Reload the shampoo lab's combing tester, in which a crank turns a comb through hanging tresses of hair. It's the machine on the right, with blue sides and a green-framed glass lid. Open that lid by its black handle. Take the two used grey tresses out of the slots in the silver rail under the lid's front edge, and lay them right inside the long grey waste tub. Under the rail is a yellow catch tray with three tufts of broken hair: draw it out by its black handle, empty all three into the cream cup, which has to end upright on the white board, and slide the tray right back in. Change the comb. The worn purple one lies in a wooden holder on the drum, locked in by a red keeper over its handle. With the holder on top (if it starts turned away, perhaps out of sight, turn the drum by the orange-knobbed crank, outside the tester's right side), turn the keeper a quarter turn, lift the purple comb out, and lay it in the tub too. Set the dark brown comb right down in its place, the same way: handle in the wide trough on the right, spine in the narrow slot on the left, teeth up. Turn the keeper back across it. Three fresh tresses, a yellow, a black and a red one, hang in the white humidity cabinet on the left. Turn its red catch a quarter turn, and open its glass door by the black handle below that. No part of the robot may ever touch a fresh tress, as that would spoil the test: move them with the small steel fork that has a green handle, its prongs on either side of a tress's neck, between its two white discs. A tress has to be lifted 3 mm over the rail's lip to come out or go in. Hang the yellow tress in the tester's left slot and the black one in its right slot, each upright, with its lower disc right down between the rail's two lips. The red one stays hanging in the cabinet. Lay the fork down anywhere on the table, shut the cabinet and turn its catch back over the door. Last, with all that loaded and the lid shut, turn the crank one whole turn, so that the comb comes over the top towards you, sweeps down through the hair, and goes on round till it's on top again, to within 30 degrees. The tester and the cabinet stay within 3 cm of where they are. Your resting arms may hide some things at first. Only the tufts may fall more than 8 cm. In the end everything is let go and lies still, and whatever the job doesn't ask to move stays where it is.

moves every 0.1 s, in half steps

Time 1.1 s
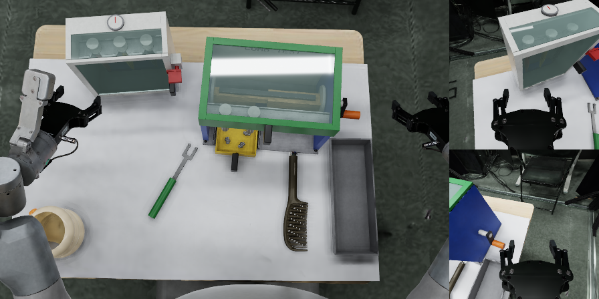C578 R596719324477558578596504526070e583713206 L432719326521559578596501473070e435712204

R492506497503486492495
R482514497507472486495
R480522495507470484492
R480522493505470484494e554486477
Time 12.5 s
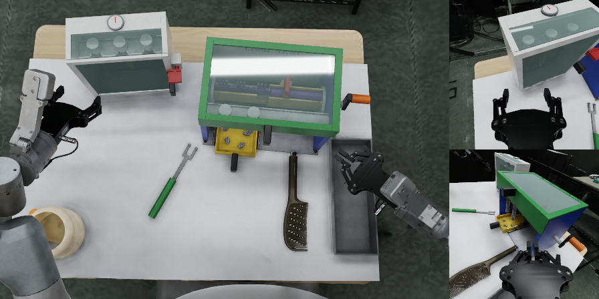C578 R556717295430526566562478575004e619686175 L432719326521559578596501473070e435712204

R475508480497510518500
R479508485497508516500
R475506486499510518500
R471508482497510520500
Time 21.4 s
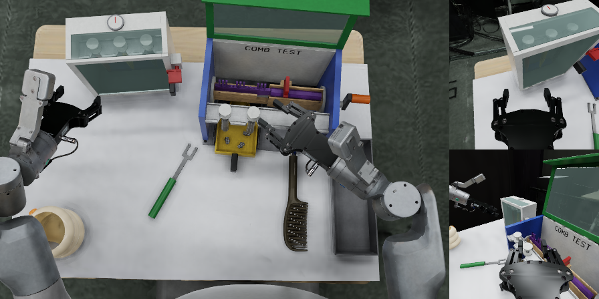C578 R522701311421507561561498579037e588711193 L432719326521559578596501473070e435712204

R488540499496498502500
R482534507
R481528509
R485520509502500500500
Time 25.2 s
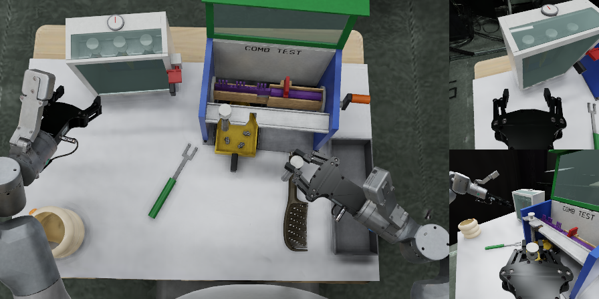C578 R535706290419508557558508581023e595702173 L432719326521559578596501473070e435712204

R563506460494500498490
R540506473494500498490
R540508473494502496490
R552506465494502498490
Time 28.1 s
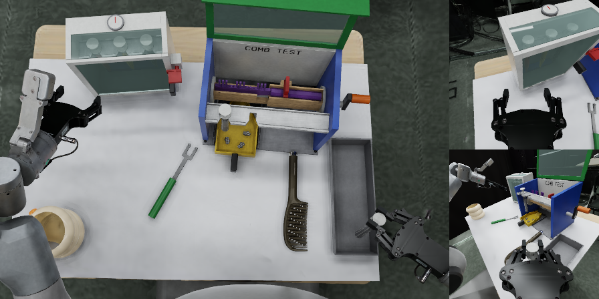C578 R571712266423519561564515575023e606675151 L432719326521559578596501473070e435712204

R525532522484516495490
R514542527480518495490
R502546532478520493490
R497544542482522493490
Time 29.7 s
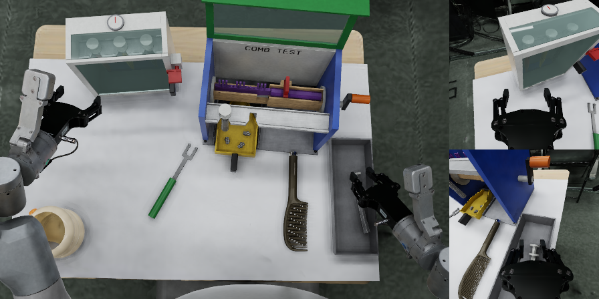C578 R575741291463554575593518532032e600692162 L432719326521559578596501473070e435712204

R499508512498504498500
R499510510
R501508510498502500500
R501510508498504498500
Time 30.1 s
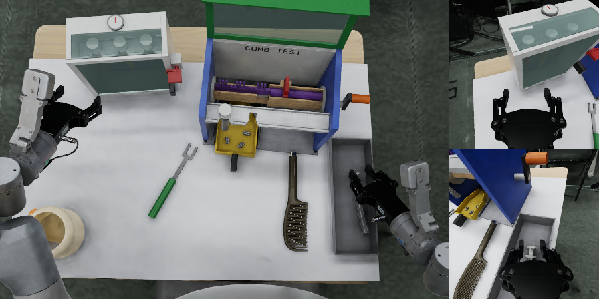C578 R575743292465556575594518530032e599694164 L432719326521559578596501473070e435712204

R499506508
R498502504
hold
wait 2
R494460496502498504500
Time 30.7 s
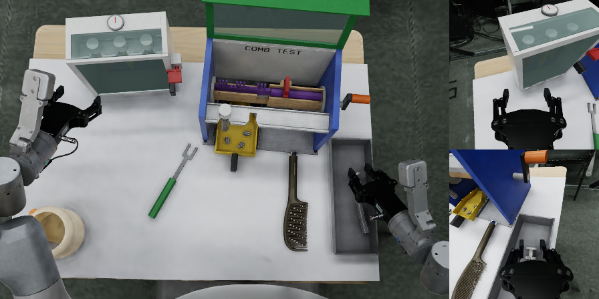C578 R574742293465556575594518529032e599694164 L432719326521559578596501473070e435712204

R487422489503494508500
R464432496511486515500
R444460504515482519500
R462484503509488513500
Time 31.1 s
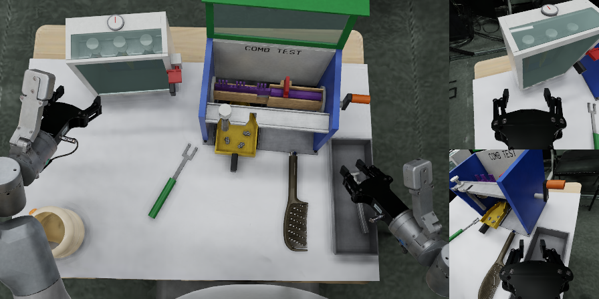C578 R567731292453546575588526539032e599693163 L432719326521559578596501473070e435712204

R460480505511488509500
R443470506515484509500
R446472504513484509500
R433462506518482507500
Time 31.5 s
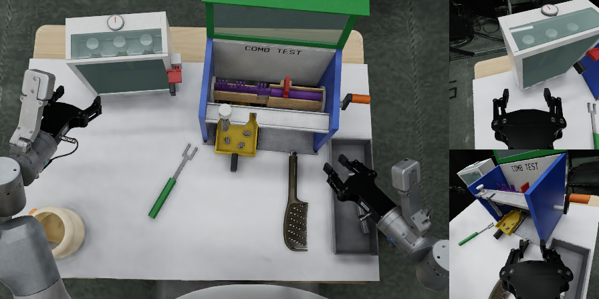C578 R556725293443535574582526551032e600695166 L432719326521559578596501473070e435712204

R415450506526478506500e487520519
R405442508528478504505e484524525
R407440512528480502505
R417448513524484500505
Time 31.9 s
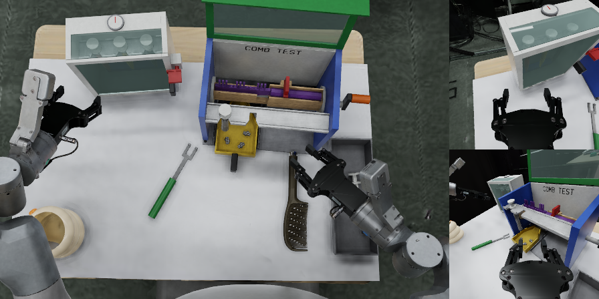C578 R537715295432521570573516567037e598699171 L432719326521559578596501473070e435712204

R429458513520486497500
R435460514520488497500
R437466520518490497500
R436474526516490499500
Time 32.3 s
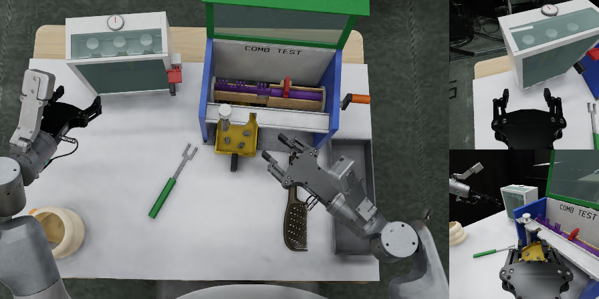C578 R524708298426513566567505574038e596704179 L432719326521559578596501473070e435712204

R436474528516488499500
R441488538514490499500
R447500549510492501500e466530564
R453504547506492502500e464526560
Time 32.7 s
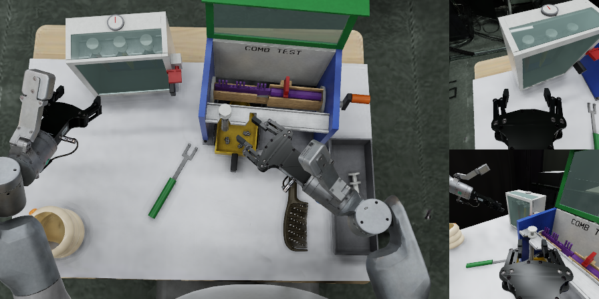C578 R512707306422509562562499578038e592709190 L432719326521559578596501473070e435712204

R470498530504496502500
R476500525502498502500
R476504525
R476504525
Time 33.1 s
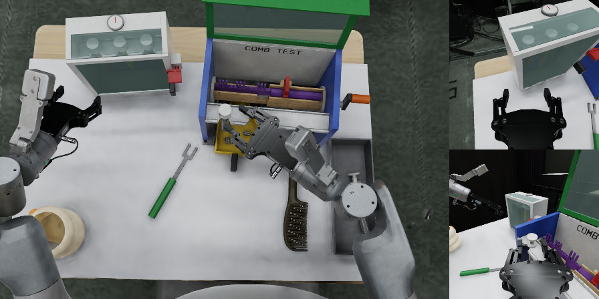C578 R507708311421507561561499579038e587712197 L432719326521559578596501473070e435712204

R483502519
R485500515
R487500513
R487500509
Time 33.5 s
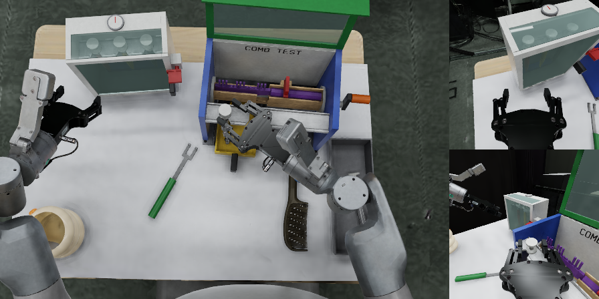C578 R504708314421507561561499579038e585712200 L432719326521559578596501473070e435712204

R489500507
R489500507
R489500509
R491500509
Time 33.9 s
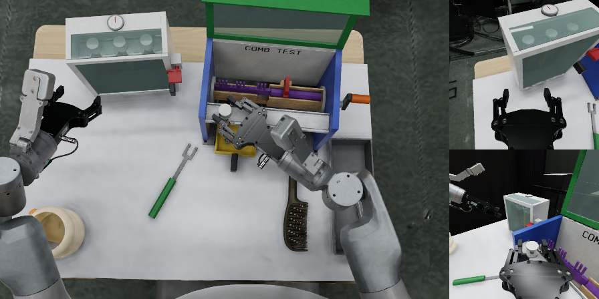C578 R502708316421507561561498579038e584713202 L432719326521559578596501473070e435712204

R496500506500498500492
R498500502500498500492
R500500500500500500484
R500500500500500500484
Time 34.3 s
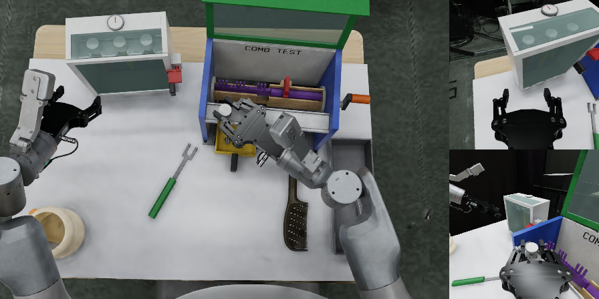C578 R501708316421507560560498580025e584713203 L432719326521559578596501473070e435712204

R500500500500500500484
R500500498500500500485
R500500498500500500492
R500500500500500500492
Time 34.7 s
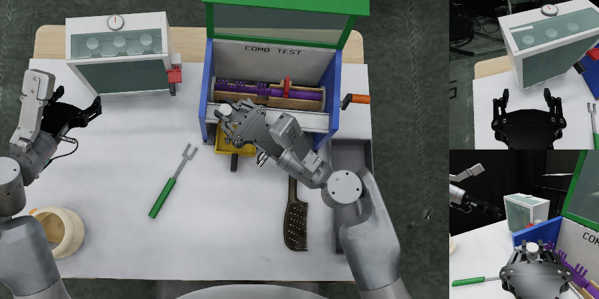C578 R501708316421507560560498580023e584713203 L432719326521559578596501473070e435712204

R500502500500500500492
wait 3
R499492492
R499484484
R498488466
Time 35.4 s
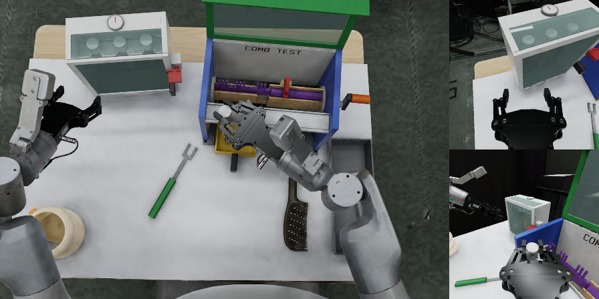C578 R501706315421506560560499580023e584713202 L432719326521559578596501473070e435712204

R497498450
R522506445
R545504449
R551506459496502500490
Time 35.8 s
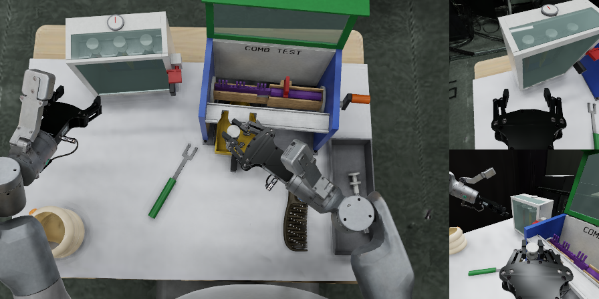C578 R506706304421506561561499580023e589710191 L432719326521559578596501473070e435712204

R555504463
R562502464
R566504464
R566502466496500500490
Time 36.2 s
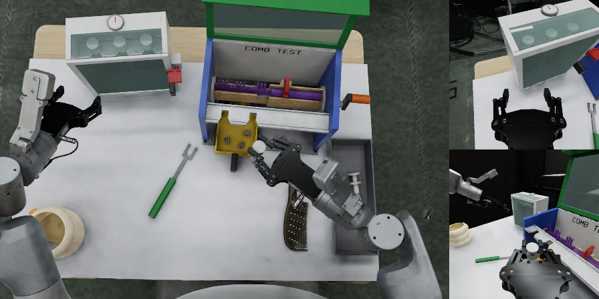C578 R517706298421506561561500579023e595706182 L432719326521559578596501473070e435712204

R568502468
R568500470
R568502470496498498490
R570502473
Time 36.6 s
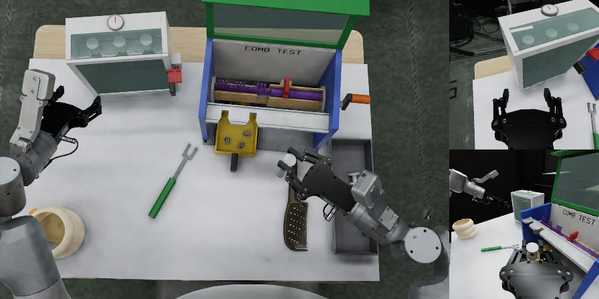C578 R532705291420507560560503580023e602699174 L432719326521559578596501473070e435712204

R570502473496500498490e510472465
R568506470494500498490e506472462
R568506472492502499490
R568508472492502499490
